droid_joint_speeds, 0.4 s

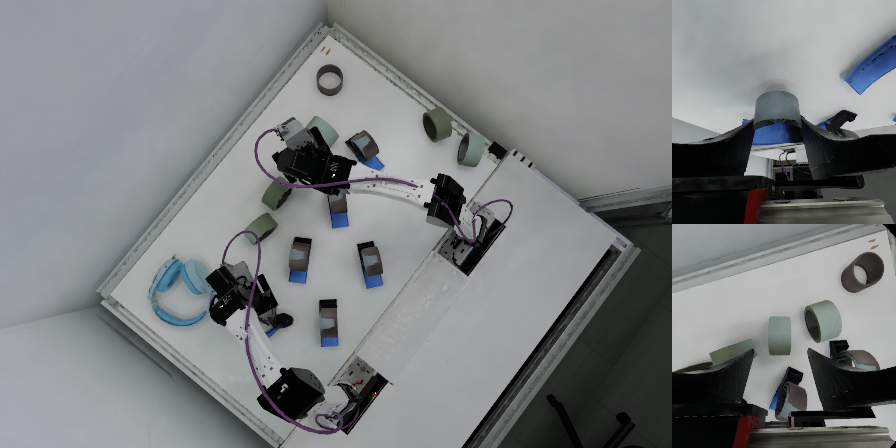R joints 21 124 112 -39 27 30, 524 -155 155, 68 -21 -70, -29 -96 1, 87. L joints -10 121 95 -68 -2 14, 349 260 65, -7 3 -100, -39 -92 0, 69. Camera 292 -6 1184, 4 -6 -100, -78 -62 1

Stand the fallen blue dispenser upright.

[0.00, 0.00, 0.00, 0.00, 0.00, 0.00, 0.06, 0.01, -0.62, -0.46, 0.51, -0.01, -0.16, 0.45]
